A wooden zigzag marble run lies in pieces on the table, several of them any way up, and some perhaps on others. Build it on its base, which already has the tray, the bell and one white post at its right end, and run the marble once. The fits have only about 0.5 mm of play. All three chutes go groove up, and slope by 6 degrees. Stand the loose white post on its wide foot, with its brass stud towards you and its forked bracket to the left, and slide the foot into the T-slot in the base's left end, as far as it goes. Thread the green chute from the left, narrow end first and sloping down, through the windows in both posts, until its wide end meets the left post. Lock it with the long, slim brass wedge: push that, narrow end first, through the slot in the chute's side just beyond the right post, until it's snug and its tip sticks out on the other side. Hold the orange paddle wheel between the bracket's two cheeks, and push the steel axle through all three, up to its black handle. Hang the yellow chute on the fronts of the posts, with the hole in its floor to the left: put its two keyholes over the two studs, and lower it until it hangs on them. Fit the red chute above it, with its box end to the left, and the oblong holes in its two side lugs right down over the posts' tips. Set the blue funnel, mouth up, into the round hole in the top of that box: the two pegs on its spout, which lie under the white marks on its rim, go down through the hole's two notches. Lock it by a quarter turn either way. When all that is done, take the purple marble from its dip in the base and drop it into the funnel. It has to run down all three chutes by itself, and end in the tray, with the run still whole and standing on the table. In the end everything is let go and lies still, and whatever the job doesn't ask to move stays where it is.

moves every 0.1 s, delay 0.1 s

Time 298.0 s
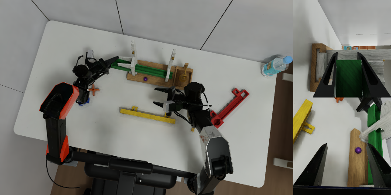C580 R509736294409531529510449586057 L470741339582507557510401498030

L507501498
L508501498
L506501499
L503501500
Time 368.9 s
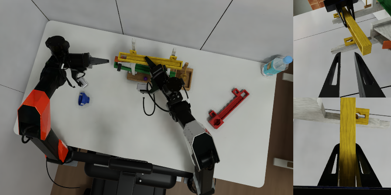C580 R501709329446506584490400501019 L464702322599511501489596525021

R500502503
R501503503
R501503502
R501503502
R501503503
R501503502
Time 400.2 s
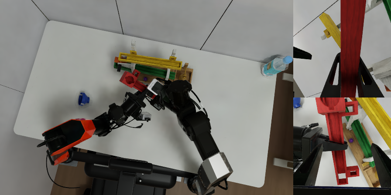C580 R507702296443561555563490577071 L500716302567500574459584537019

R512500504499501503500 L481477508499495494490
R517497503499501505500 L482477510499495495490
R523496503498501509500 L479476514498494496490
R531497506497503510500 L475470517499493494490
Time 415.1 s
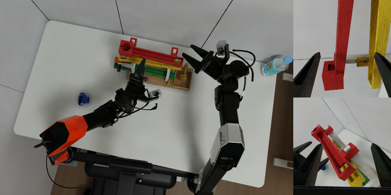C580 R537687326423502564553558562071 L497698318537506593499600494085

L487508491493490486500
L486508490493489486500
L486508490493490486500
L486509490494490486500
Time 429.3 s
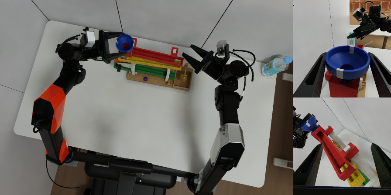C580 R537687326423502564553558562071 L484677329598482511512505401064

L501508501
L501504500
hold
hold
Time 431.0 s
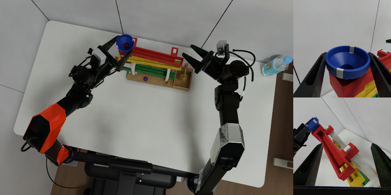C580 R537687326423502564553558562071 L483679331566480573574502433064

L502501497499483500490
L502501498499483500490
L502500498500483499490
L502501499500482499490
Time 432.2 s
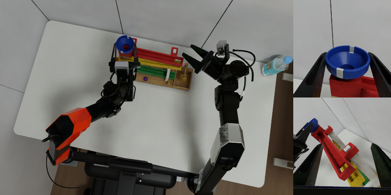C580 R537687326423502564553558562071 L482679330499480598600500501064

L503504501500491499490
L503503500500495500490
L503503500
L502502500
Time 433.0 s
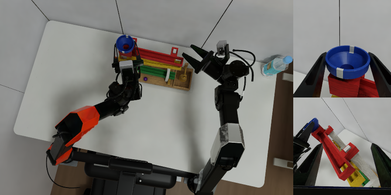C580 R537687326423502564553558562071 L482679331488480597599499512066

L501501500500500500519
hold
hold
hold
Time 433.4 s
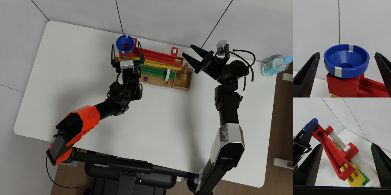C580 R537687326423502564553558562071 L482680331488480597599500512085

hold
L500501490
L501502482
L504504481
L503502483
L502501486
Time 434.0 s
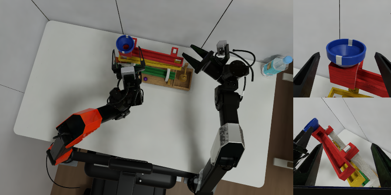C580 R537687326423502564553558562071 L483681325487480597599499513085

L501501488
L501501490
L501501492
L501500492
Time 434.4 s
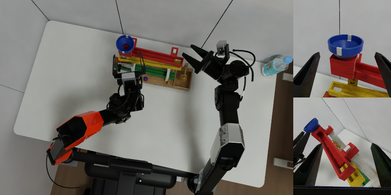C580 R537687326423502564553558562071 L484682321488480597599499512085

L500501492
L500501493
L500500496
L500499498
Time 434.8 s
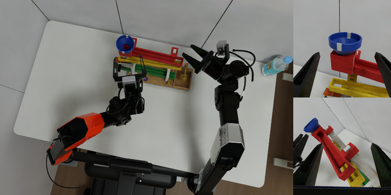C580 R537687326423502564553558562071 L484682319488480597599499512085

hold
hold
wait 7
L503511497497503501460
L507522495495506501460
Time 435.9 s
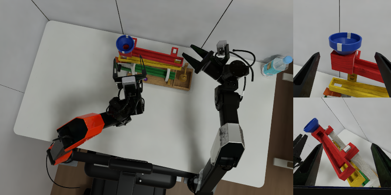C580 R537687326423502564553558562071 L484683318488481597599499512079

L508530493494507502470
L507533492494508502489
L506528494495507502500
L506528495494507502500
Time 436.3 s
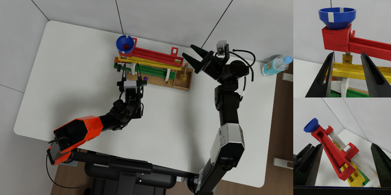C580 R537687326423502564553558562071 L487694316498488599600501503042

L507532496494507501500
L506534496494507502500
L507536496493507502500
L507538496493507502500
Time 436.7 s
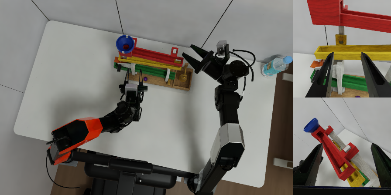C580 R537687326423502564553558562071 L490709314509498600600501492042

L507539496493507503500
L504526498495505503500
L504528498495505503500
L505534498494506501500
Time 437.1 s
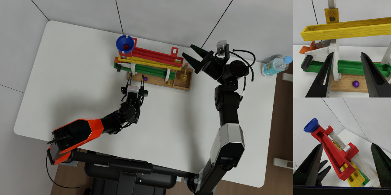C580 R537687326423502564553558562071 L492718313516504599599502484042

L505540497493506502500
L505543497492506503500
L505544497492506503500
L504540498493506503500
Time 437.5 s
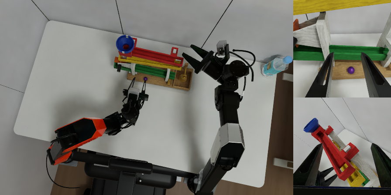C580 R537687326423502564553558562071 L494732311526514595596501473042

L503535499494505503500
L502530499495504502500
L502525499496503501500
L501521500496502501500
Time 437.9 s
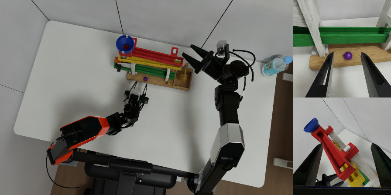C580 R537687326423502564553558562071 L496742309532520593594501467042

L501516500497501501500
L500513501498501501500
L501513500
L500513500498501501500
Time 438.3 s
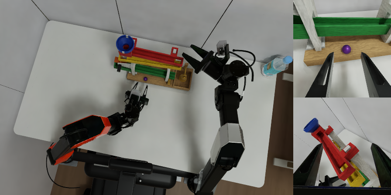C580 R537687326423502564553558562071 L496747309534523591594501465042

L500513500497502501500
L500512500497502501500
L500510501
L500508501
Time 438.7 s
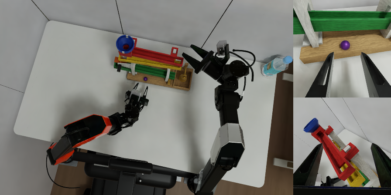C580 R537687326423502564553558562071 L497749309536525590593501463042

L500506501
L500505501
L500504501
L499504501
L499503501
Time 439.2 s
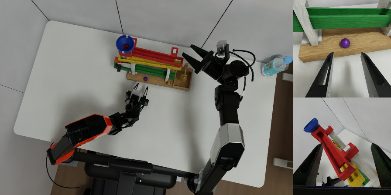C580 R537687326423502564553558562071 L497751309536525590593501463042

L500502500
L500501500
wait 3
L503503508
L505505514
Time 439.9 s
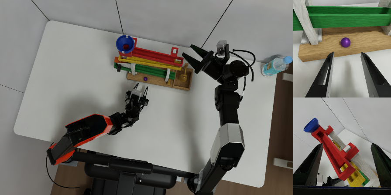C580 R537687326423502564553558562071 L497751309536526590593500462042

L503505513
L503506511
L504505511
L503504511
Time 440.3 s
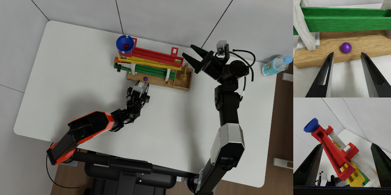C580 R537687326423502564553558562071 L499753314536525590593500463042

L502504510
L502503507
L502503506
L503502506
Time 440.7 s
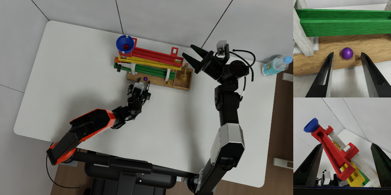C580 R537687326423502564553558562071 L499754317536526590593500463042

L503502507
L502502507
L501502504
L500501502
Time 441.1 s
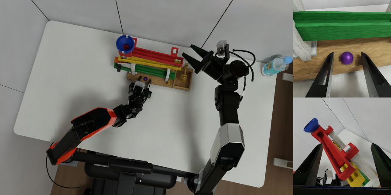C580 R537687326423502564553558562071 L500754319536526590593500463042

hold
hold
hold
L500499500500500501460
L500499500500500501460
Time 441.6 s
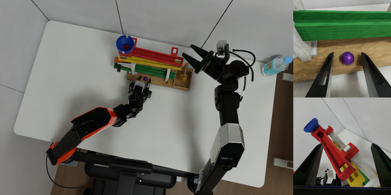C580 R537687326423502564553558562071 L500755319536526590593500463027

L500499500500500500473
L500500500500500500482
L500500500500500500482
L500499500500500500482
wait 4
L499489493
L498477486
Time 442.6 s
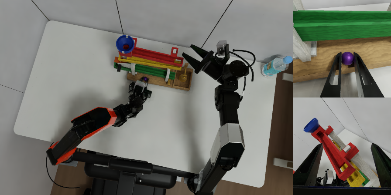C580 R537687326423502564553558562071 L500754319535527590593501463019

L498457488501500498490
L499442492502501496490
L496431498502500495490
L495425500502499495490
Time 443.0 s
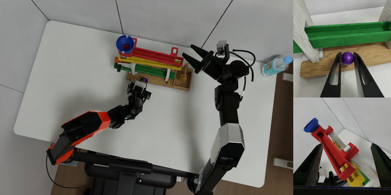C580 R537687326423502564553558562071 L499741316535529589593504463019

L492422499503499495490
L490423499503500495490
L490425498502500495490
L489426499502500496490
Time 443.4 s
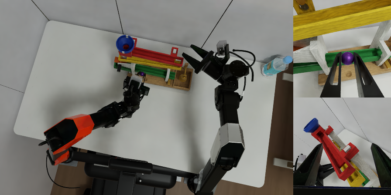C580 R537687326423502564553558562071 L496720316535528589593503463019

L492427499502500496490
L494429498502500496490
L493434500502500497490
L492439502
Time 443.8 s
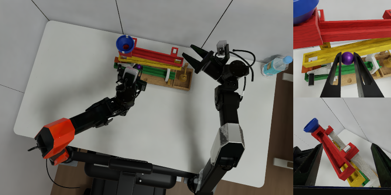C580 R537687326423502564553558562071 L493692315535527589593502463019

L488447508
L485456515
L484475524
L487488528
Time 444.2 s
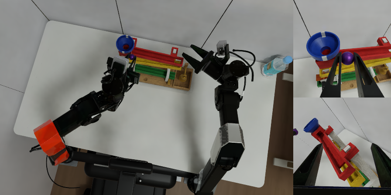C580 R537687326423502564553558562071 L487672319537524589592499462019

L489498528
L492501524
L495501516
L497505512
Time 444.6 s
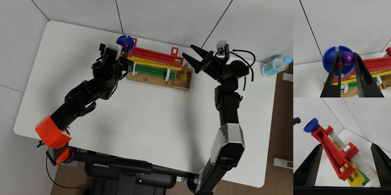C580 R537687326423502564553558562071 L484671326536525590593500462019

L499509510
L498509509
L497506507
L496501504
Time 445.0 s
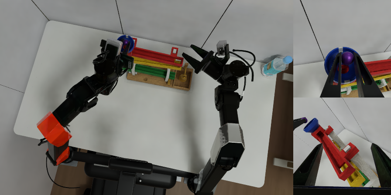C580 R537687326423502564553558562071 L484675330536527590593501463019

L497502502
L498503500
L499505499
L499502499
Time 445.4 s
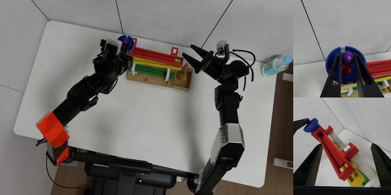C580 R537687326423502564553558562071 L483677331535527590593501463019

L498498499
L499496499
L499497500
hold
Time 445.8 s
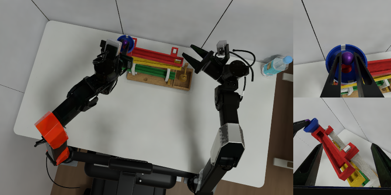C580 R537687326423502564553558562071 L483677331536526590593501463019

hold
L500498500501500499524
L500499500500500499524
L500500499500500500518
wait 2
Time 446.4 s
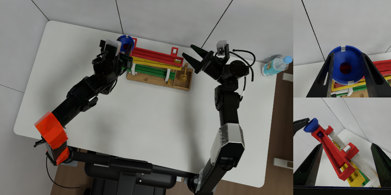C580 R537687326423502564553558562071 L483677331536525590593500463041

hold
hold
L498498492
L495495484
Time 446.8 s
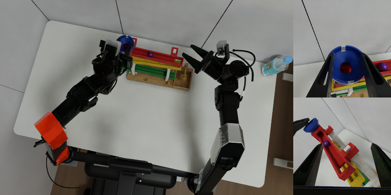C580 R537687326423502564553558562071 L483677330535526590593501463041

L491489473
L489484469
L491485476
L492486479
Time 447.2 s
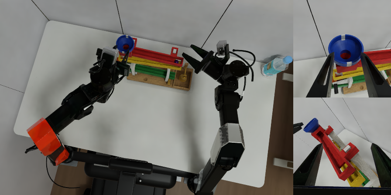C580 R537687326423502564553558562071 L480674322535526590593501463041

L492490481
L494492482
L494492484
L497494490
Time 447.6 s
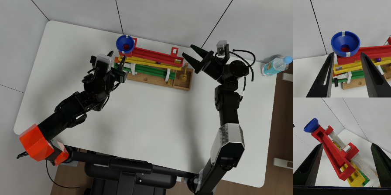C580 R537687326423502564553558562071 L477672316535525590593501463041

L497496492
L498497492
L497497491
L498496492
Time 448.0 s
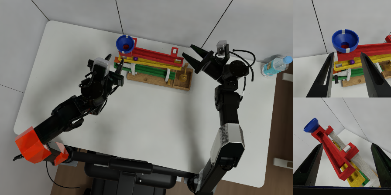C580 R537687326423502564553558562071 L476671314535525590593501463041

L497496492
L498497493
L499498495
L500499497
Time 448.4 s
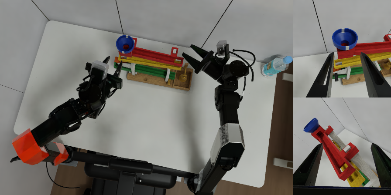C580 R537687326423502564553558562071 L475670311536525590593501463041

hold
hold
hold
hold
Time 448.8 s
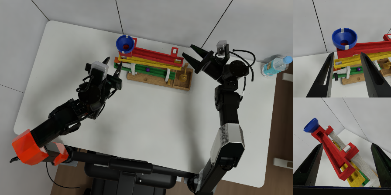C580 R537687326423502564553558562071 L475669311536525590593501463041

hold
hold
hold
hold
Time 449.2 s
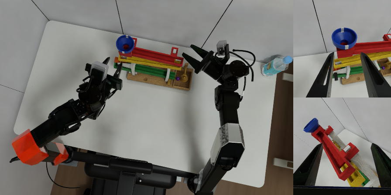C580 R537687326423502564553558562071 L475670311536525590593500463041

hold
hold
hold
hold
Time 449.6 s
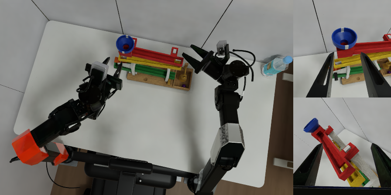C580 R537687326423502564553558562071 L475670311536525590593500463041

hold
hold
hold
hold
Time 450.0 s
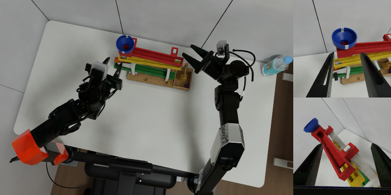C580 R537687326423502564553558562071 L475670311536525590593500463041

hold
hold
hold
hold
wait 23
done
